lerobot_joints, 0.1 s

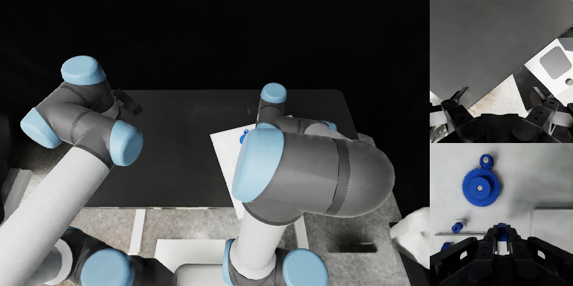R joints -191 -79 123 -133 -90 -27, 481 -205 65, 0 0 -100, 27 -96 0, 11. L joints -204 -116 117 -89 -90 17, 326 253 288, -4 2 -100, -66 -75 1, 85. Camera -81 -32 942, 54 1 -84, 0 -100 -1
{"right_j1.pos": -190.8, "right_j2.pos": -79.1, "right_j3.pos": 122.7, "right_j4.pos": -133.4, "right_j5.pos": -90.1, "right_j6.pos": -26.7, "right_grip.pos": 13, "left_j1.pos": -203.9, "left_j2.pos": -115.6, "left_j3.pos": 117.0, "left_j4.pos": -88.8, "left_j5.pos": -90.0, "left_j6.pos": 17.4, "left_grip.pos": 100}

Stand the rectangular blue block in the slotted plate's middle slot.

{"right_j1.pos": -186.0, "right_j2.pos": -84.9, "right_j3.pos": 131.2, "right_j4.pos": -136.0, "right_j5.pos": -90.1, "right_j6.pos": -21.9, "right_grip.pos": 0, "left_j1.pos": -203.9, "left_j2.pos": -115.6, "left_j3.pos": 117.0, "left_j4.pos": -88.8, "left_j5.pos": -90.0, "left_j6.pos": 17.4, "left_grip.pos": 100}
